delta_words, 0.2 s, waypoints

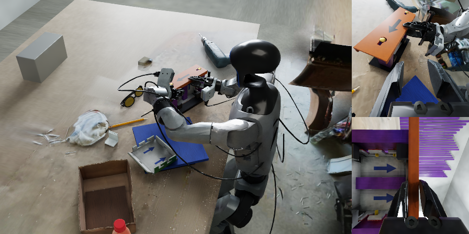R 65 905 1252, -96 -1 29, 1 -100 0, 16. L 13 867 1124, 53 48 70, 85 -26 -46, 36. Camera 1047, 0 66 75, 100 0 0

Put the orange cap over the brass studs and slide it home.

R right 1 down 6 tipaway 0 close 16 L right 0 tipaway 0 close 1
